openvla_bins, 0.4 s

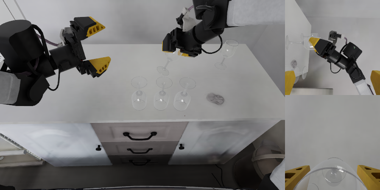R 113 -162 577, -41 10 91, 91 9 40, 56. L -108 -139 436, 80 -44 40, 2 -65 -76, 93. Camera 505, 1 -63 -77

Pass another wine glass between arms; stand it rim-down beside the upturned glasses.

101 134 91 105 69 200 135 128 128 128 128 128 128 254
